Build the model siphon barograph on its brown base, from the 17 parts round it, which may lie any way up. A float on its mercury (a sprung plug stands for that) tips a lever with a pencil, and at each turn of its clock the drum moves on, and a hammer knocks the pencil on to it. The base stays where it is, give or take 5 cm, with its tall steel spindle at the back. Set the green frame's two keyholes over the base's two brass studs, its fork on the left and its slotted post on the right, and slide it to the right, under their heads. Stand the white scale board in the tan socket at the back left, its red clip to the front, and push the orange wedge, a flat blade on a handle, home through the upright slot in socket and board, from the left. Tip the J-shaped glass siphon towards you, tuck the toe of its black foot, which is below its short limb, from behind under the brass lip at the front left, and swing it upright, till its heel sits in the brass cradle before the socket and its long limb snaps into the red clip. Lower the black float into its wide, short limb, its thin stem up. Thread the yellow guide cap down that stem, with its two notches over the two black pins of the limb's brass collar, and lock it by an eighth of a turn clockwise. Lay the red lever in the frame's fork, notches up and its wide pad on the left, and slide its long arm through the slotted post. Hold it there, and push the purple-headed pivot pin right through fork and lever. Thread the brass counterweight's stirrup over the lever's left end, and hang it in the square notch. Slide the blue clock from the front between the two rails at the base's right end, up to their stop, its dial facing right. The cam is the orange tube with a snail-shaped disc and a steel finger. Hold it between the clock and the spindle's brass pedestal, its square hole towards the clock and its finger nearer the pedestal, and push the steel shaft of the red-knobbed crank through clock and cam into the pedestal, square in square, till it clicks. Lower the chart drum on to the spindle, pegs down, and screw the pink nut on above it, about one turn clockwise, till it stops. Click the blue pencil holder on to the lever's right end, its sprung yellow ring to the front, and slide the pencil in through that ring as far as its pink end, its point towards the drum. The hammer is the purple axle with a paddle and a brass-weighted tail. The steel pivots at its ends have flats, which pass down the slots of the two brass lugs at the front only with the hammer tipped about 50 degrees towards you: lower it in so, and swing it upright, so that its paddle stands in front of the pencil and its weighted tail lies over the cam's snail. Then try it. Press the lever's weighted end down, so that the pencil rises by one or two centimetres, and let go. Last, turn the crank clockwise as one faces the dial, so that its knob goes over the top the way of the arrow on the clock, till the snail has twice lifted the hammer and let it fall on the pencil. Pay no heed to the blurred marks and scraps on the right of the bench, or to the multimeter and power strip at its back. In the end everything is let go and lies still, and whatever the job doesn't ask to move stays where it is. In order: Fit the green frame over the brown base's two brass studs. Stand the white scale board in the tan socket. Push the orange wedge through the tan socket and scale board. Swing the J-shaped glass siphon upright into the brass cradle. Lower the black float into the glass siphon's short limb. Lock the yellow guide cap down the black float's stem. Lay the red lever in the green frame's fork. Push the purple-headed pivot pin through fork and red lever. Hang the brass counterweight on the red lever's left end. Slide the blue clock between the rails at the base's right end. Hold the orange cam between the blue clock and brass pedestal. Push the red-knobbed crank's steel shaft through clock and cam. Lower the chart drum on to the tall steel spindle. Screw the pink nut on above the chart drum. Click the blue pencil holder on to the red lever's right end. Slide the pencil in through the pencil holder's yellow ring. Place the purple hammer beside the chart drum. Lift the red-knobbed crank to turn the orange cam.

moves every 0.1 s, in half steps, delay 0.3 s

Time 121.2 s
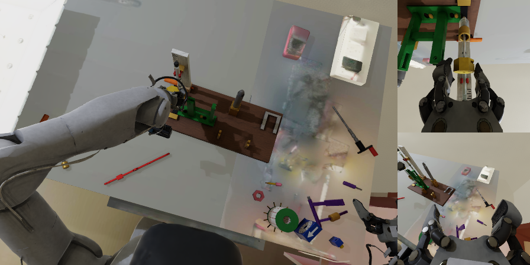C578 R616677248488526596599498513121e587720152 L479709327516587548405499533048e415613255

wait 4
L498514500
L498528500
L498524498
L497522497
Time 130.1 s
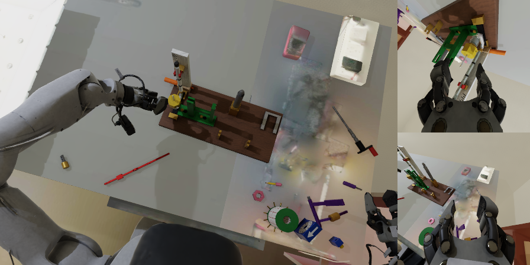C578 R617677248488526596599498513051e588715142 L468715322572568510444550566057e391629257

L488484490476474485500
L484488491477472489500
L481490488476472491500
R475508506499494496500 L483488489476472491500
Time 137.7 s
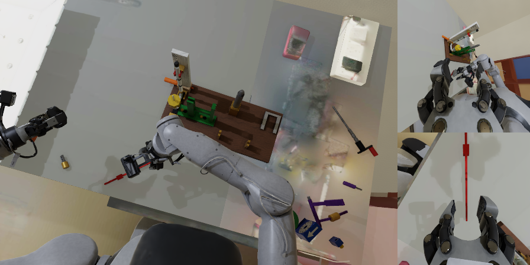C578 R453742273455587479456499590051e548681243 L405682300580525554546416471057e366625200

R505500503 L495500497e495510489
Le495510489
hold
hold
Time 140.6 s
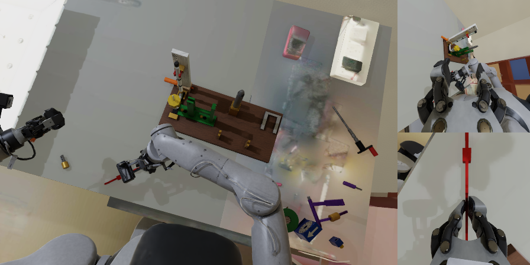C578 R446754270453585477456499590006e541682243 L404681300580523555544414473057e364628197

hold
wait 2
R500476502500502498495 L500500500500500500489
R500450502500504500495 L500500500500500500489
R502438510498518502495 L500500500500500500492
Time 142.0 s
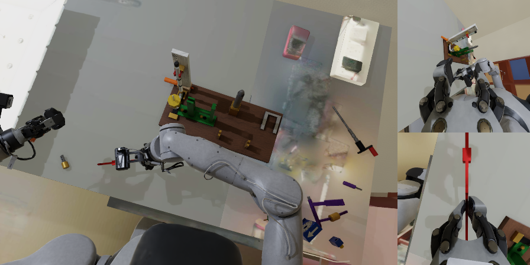C578 R448738275445583491491505599006e552674244 L404681300580523555543414473046e363630196

R511466512493534504495
R509466514495536505495
R509466514495536505495
R509466514495534503495 L522514507494498499500
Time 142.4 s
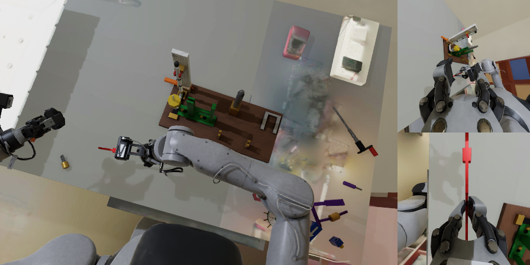C578 R450731279442582503517509598006e558675243 L404681300580523555543414473046e363630196

R509464514495534503495 L542526515489496498500
R509466512495532503495e509508496 L559528518487498495500
R508468510495528503495e507510496 L562530521482498494500
R504478507495520505495 L549524516485500495500
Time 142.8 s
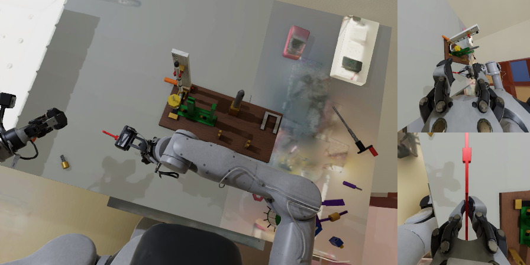C578 R452724282442580515543514589006e561674242 L406683301579525556544413476046e363630197

R506476509497522505495 L546526515482502492500
R509472512495530503495 L549534518477500487500e494514548
R504476507497520503495 L537524512485502489500e496508540
R504476507498518502495 L527526511487500488500
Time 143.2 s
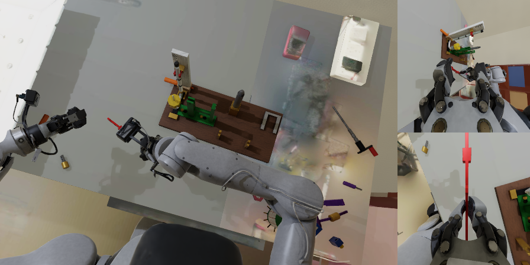C578 R454719285445580524559518579006e562674242 L417690304580529553541409488046e362632202

R504476507497520503495 L525526513486496485500
R502472508497518503495 L527526511486496485500
R501480504498512502495 L516516509492496492500
R501484504498510502495 L513510512497498495500
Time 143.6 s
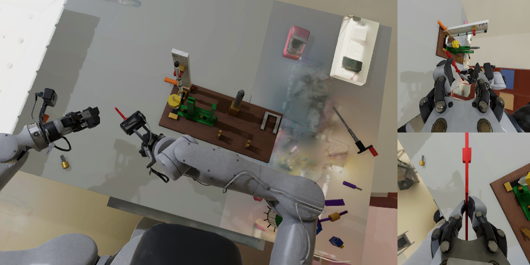C578 R456714288448580531572521566006e562674242 L425696306582528550532405499046e361636209

R503484503498510500495 L515506511
R501484504498510500495 L513504512498498498500
R499486504498508502495 L510502510
R501488504498506502495 L510500508500500498500
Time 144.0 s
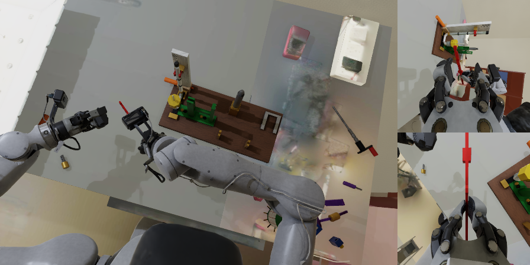C578 R457711289451580535578523558006e562673242 L429700308583525549526404505046e359640213

R501490504500506500495 L512500508
R501490504500506500495 L508502508500498498500
R500490502498506500495 L506500509
R500492502 L506500507
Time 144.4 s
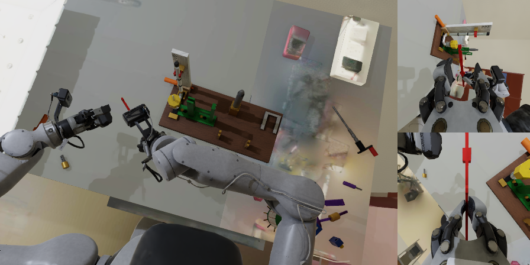C578 R457709290452580537581524554006e561672242 L431700309583525549525403507046e359642214

R498494500 L505498503
hold
hold
hold
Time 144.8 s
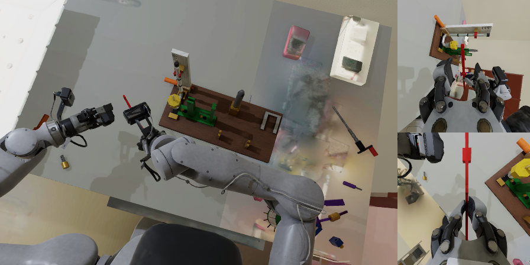C578 R458707291454580538583524551006e561671243 L432701310583525550524403507046e359643215

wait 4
L519508510498500498482
L533514519498500498482
L537514519497500497489
L521508512
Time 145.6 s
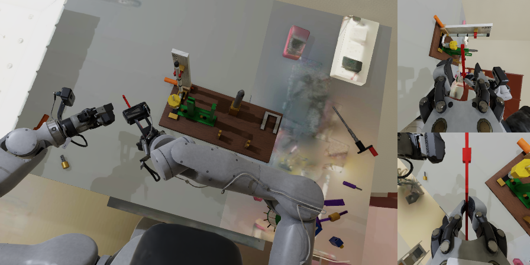C578 R457707291453580538583524551006e560671243 L433701311583525550524403507043e359644216

L517506511
L517506513
L517504513
L512502510
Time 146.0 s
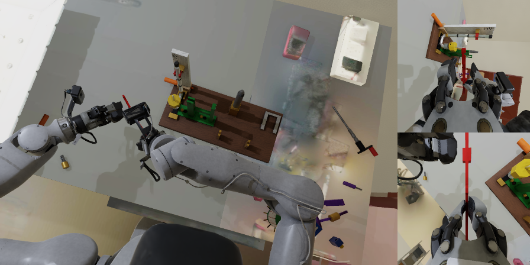C578 R457707291453580538583524551006e560671243 L439704314583525550523403509029e358649219

L510502508
L510502508
L508502508
L508500508
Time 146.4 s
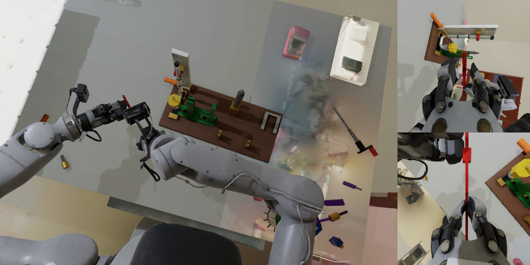C578 R457707291453580538583524551006e560671243 L442705315583525550523403509029e358652221

L508500508
L506500507
L501500504500500500472
L498500502500500500472
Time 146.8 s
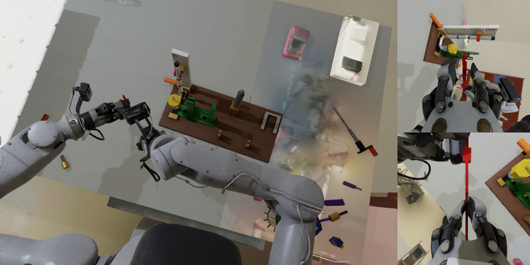C578 R457707291453580538583524551006e560671243 L444705317583525549523403509029e358654223

L498498502500500500484
L498498502500500500491
L498498502500500500491
L498500502500500500491
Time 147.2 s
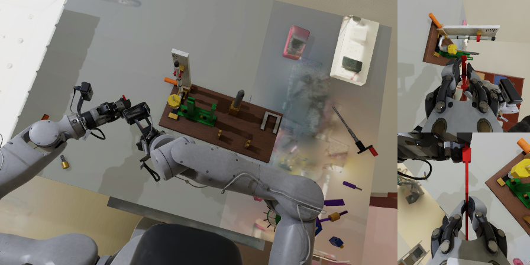C578 R457707291453580538583524551006e560671243 L445705317583525549523403509010e358655223

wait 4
R502500500500500500518
R502500500500500500518
R500500500500500500514
hold
hold
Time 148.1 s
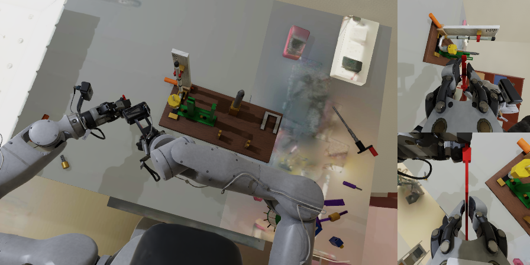C578 R457707291453580538583524551014e560671243 L444705317583525549523403509010e358655223

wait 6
R514476489
R530452477
R525458482
R525458484
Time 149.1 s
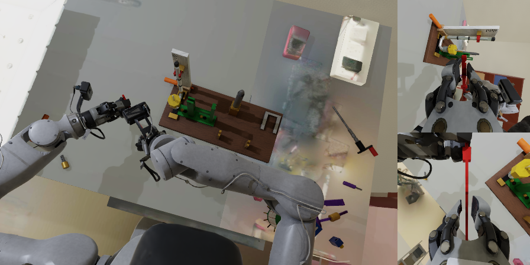C578 R458706290453580538583524550022e561670243 L444705317583525549523403509010e358655223

R529450475
R523456485
R533470491504502501500
R547476490
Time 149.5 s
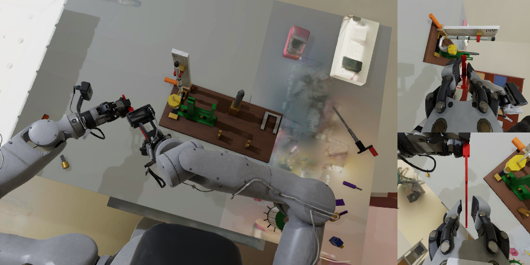C578 R463698286454580537583525550022e566666241 L444705317583525549523403509010e358655223

R564480492504502501500
R571486499506504501500
R569492499506504499500
R571492499506504499500
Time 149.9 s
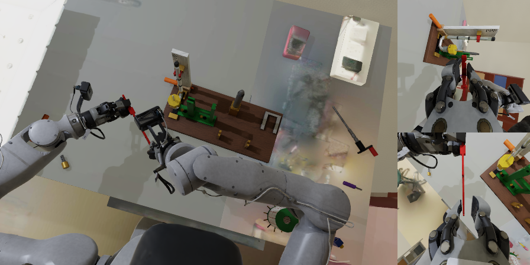C578 R470691283453579539583524550022e573663238 L444705317583525549523403509010e358655223

R573490498506504499500
R578490499508504500500
R549494502506502501500
R551496501504504499500
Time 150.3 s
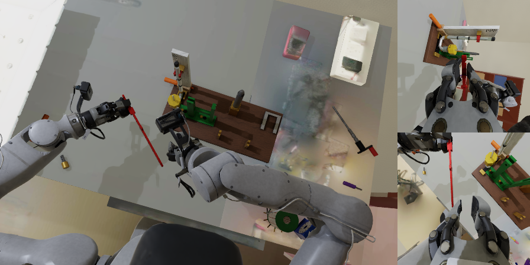C578 R484690283455578543584522550022e584664232 L444705317583525549523403509010e358655223

R563494499506504499500
R576492500508506500500
R549496500504504501500
R549498500504504499500
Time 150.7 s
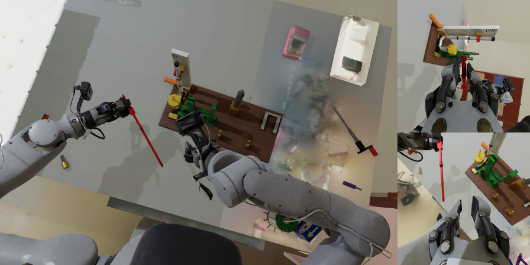C578 R496688282456576547585519549022e593664225 L444705317583525549523403509010e358655223

R563496497506504499500
R577494498508506500500
R549496500504504501500
R549496500504504499500
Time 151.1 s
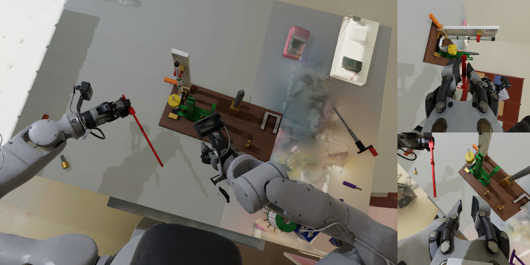C578 R507687282457574551586517548022e601666217 L444705317583525549523403509010e358655223

R561496497508502498500
R578494499508506500500
R551498499504506501500
R551496499504506501500 L512494508501492504491
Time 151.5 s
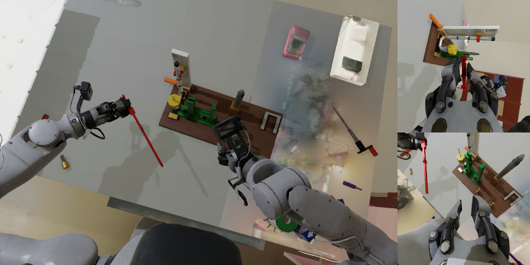C578 R518685282458572556587514547022e607667207 L444705317583525549523403509010e358655223

R561496497508502498500 L524488515501486506491
R578494499508506500500 L534480515501488506491
R551498499504506501500e511514459 L523486509501494504491
R551498499504506499500e508514459 L516490515503490497491
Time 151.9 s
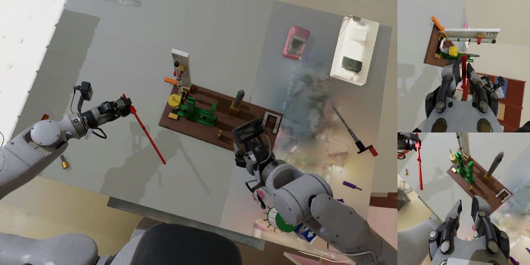C578 R530684281459569560588512546022e612668197 L446705319581527553525404511010e358655223

R561496497506504499500 L510498527505480495491
R577494498508506500500 L516500525503480493491
R551498499504504501500 L513502512501490496491
R553500499504506499500 L508502510503490495491
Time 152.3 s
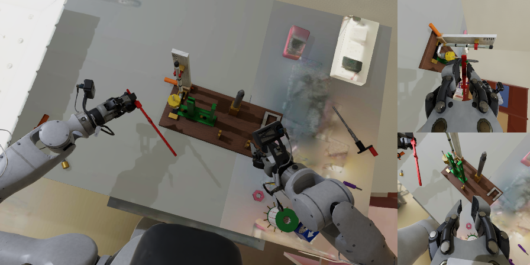C578 R541683281461566564589509545022e615670187 L449703323575526561525404511010e358657224

R563496499506504499500 L504502520504482491491
R580494499506506501500 L508504517504480489491
R553496499504506501500 L506506507501490494491
R553498499504506499500 L506502507503490493491
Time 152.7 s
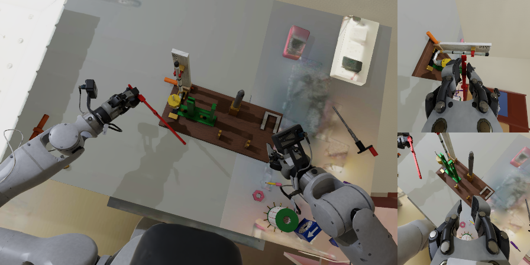C578 R552682281463564568590507543022e616670177 L451702327568521570519403511010e359661226

R563496499506504499500 L501498516505484493491
R580494499506508501500 L505500515504482491491
R551496499504506501500 L504502509503488493491
R551498497504504501500 L504502507503490495491
